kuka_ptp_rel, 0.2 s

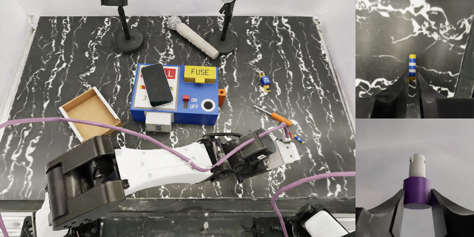R joints -53 64 33 51 -62 -69, 301 -480 338, 97 18 15, -14 -7 99, 36. L joints -71 122 85 -10 5 6, 163 -205 48, 14 -68 -72, -98 -20 -1, 8. Camera -2 1 717, 42 0 -91, 0 -100 0

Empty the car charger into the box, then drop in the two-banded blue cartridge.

R: PTP_REL {A1 7.28, A2 -7.49, A3 -5.56, A4 -3.16, A5 5.66, A6 0.35}
R: GRIP(0.0)
L: PTP_REL {A1 2.52, A2 -9.72, A3 -10.00, A4 0.57, A5 -2.75, A6 -2.24}
L: GRIP(0.0)
